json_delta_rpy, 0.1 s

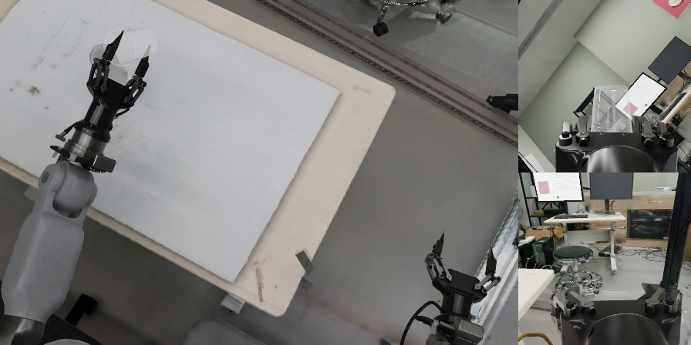R 535 -214 147, 95 13 -28, 14 -99 0, 88. L 544 499 284, 95 3 30, 25 -64 -73, 59. Camera 120 10 1271, 29 16 -94, 47 -88 0

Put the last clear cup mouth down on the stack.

{"left": {"position": {"x": -1.7, "y": 15.7, "z": 3.5}, "rotation": {"roll": -7.0, "pitch": -0.7, "yaw": 0.0}, "grip": 0.65}}
